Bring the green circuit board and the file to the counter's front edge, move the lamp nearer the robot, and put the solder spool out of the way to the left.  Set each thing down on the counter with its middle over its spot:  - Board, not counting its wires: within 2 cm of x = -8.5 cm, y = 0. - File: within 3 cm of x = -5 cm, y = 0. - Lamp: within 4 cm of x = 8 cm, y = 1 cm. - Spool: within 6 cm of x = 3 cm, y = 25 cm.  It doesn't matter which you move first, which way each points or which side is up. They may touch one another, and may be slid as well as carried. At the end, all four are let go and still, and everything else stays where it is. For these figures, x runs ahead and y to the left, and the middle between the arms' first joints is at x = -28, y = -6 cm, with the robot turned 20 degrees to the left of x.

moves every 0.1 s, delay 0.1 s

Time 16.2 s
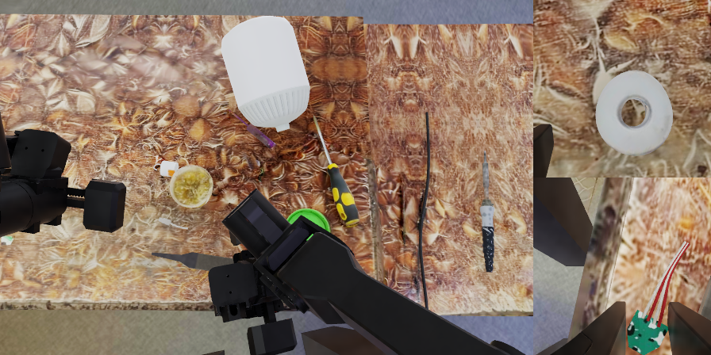C571 R491657257455589490480501598027 L435638292507591541599499485074

R500500500500500500495
hold
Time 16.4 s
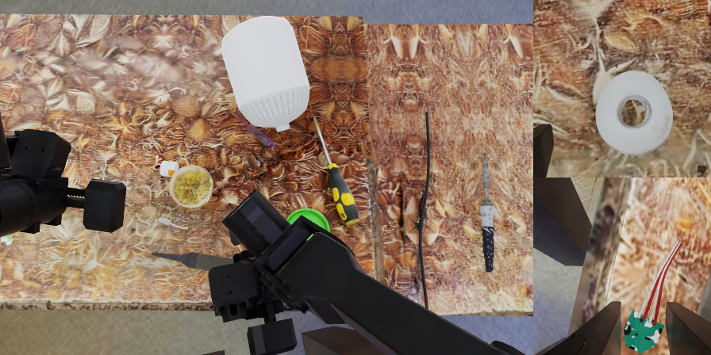C571 R491657258455589491480500598022 L435638292507591541599499485074

hold
hold
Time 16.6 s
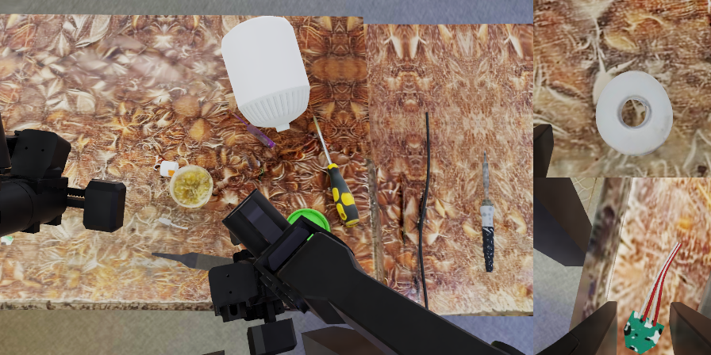C571 R491657257455589490480501598022 L435638292507591541599499485074

hold
R500489500
R500478500
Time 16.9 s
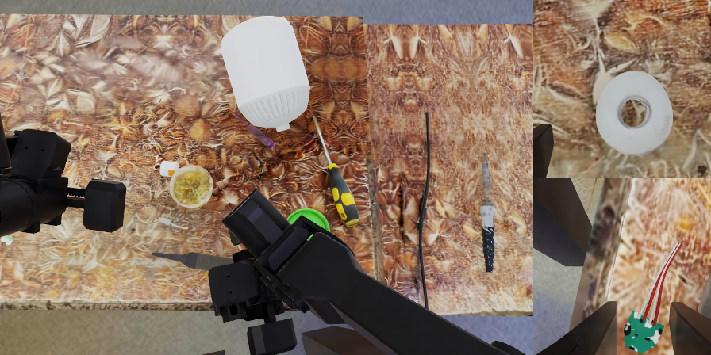C571 R491656258455589490480500598022 L435638292507591541599499485074

R504469514502509503520
R508468525503518505520
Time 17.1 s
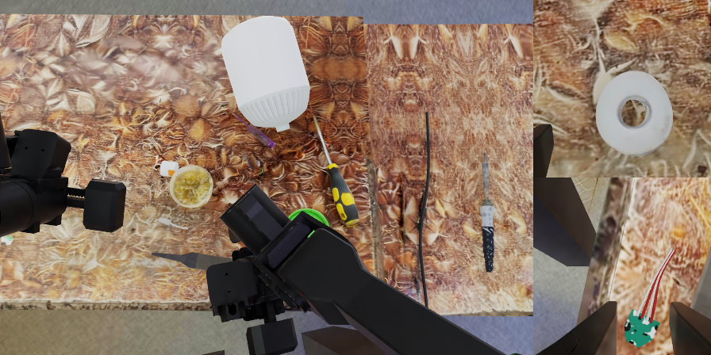C571 R491650259454588492483500599033 L435638292507591541599499485074

R513479542505530509509
R517491552505537511500
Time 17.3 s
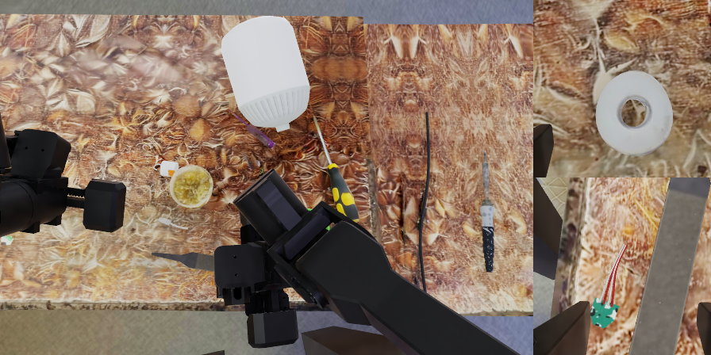C571 R494645266449586504502496600043 L435638292507591541599499485074

R520497559506541512500
R519495559506541512500
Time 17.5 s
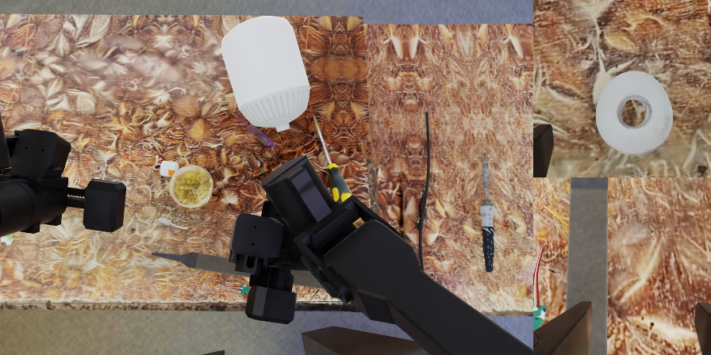C571 R498645278447581524531493595043 L435638292507591541599499485074

R519495558506541512500
R520496558506541513500
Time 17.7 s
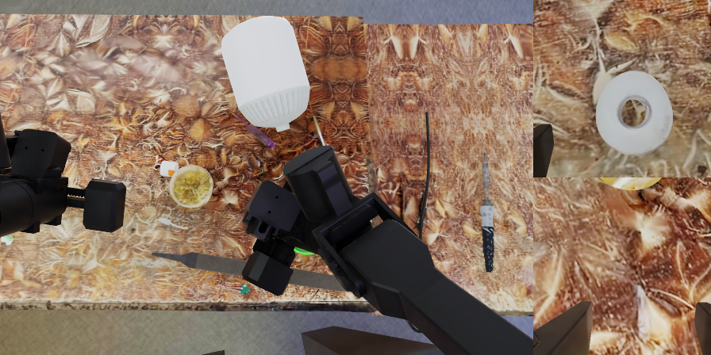C571 R502644290450575542557493582043 L435638292507591541599499485074

R520498555506539512500
R520497554506538511500
